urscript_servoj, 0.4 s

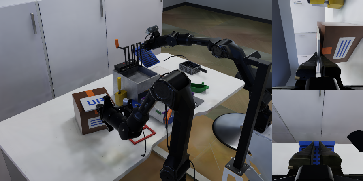R joints 6 130 -116 -9 15 12, 663 -215 179, 91 5 -41, 5 -100 -1, 12. L joints 10 92 -24 22 -59 76, 392 288 137, 98 -13 -13, -13 2 -99, 5. Camera -366 801 762, 63 -58 -52, -68 -73 0
servoj([0.1073, 2.2628, -2.0274, -0.1607, 0.2622, 0.2154]) # right
rq_move(225) # right
servoj([0.1797, 1.6041, -0.4121, 0.3781, -1.0333, 1.3308]) # left
rq_move(242) # left

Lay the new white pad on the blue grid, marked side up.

servoj([0.1027, 2.2834, -2.0501, -0.1530, 0.2819, 0.2055]) # right
rq_move(254) # right
servoj([0.1905, 1.5301, -0.4407, 0.4124, -0.9548, 1.2718]) # left
rq_move(255) # left
